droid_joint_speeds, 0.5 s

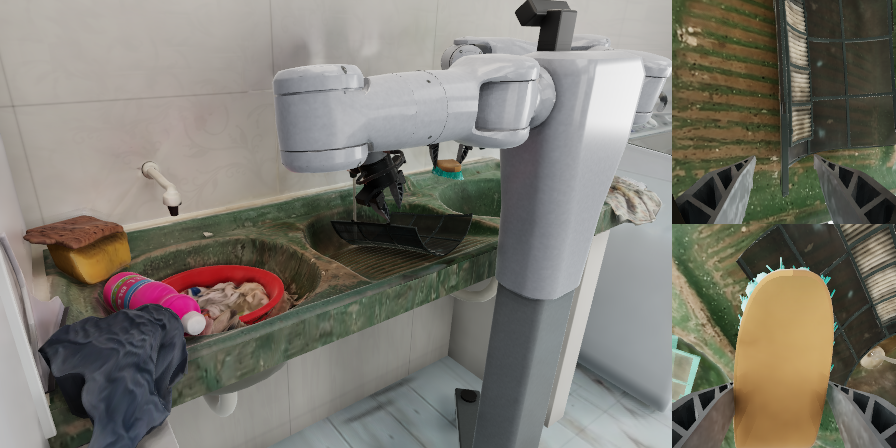R joints 11 -43 -5 -116 7 6 85, 340 -98 162, 4 5 -100, 46 88 6, 52. L joints -1 2 9 -138 -174 34 59, 240 153 119, 4 -45 -89, 19 -88 45, 40. Camera -433 753 454, 77 -51 -38, -55 -83 0

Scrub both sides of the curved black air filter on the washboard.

[0.34, -0.07, -0.42, 0.08, 0.17, 0.05, 0.07, 0.85, 0.00, 0.00, 0.00, 0.00, 0.00, 0.00, 0.00, 0.52]
